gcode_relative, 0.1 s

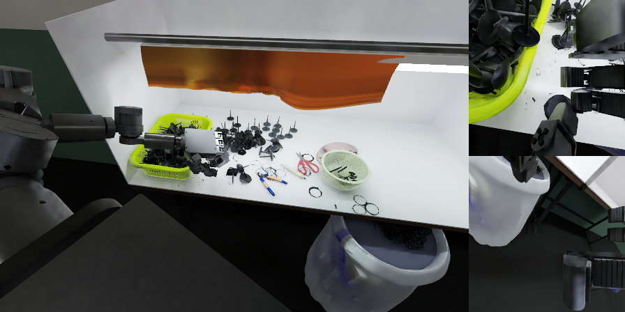R 426 -445 15, 72 19 -67, -20 98 7, 124, tips -61 -28 152, -103 -169 146, -78 -189 142, -6 -90 64. L 453 458 87, -6 13 -99, 95 -29 -9, 0, tips -57 99 108, -54 106 106, -24 107 100, -11 105 32. Base. Head 37 43. Camera 44 36 680, 58 44 -68, 60 -80 -1

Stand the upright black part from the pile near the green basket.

T1 G91 G1 X0.0 Y0.0 Z0.0 A0.0 B0.0 C0.0 S124.0
